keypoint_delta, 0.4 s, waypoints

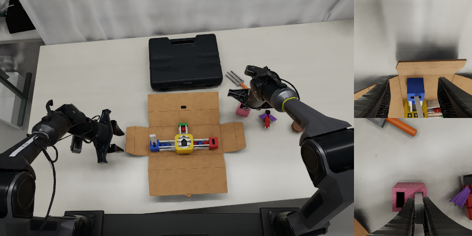R 234 787 387, 8 97 24, 95 -1 -31, 8. L -198 780 252, 42 91 1, -4 0 100, 48. Camera 868, -2 92 39, 100 2 0

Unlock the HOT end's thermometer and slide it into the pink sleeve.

R500507499509498500495498505 L500500500500500505500500496
